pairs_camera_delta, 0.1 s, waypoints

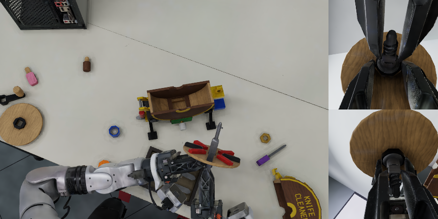R 84 126 736, -3 -99 -14, 21 -14 97, 12. L 82 100 734, 91 -22 -35, 34 -10 94, 31. Camera 942, 0 -30 -95

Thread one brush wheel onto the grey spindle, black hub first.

R: position x=+2 y=+0 z=-1 rotation rx=-0.2 ry=+0.7 rz=+0.3 grip=-12 | L: position x=+1 y=+5 z=+2 rotation rx=+0.2 ry=-0.3 rz=+1.1 grip=+11
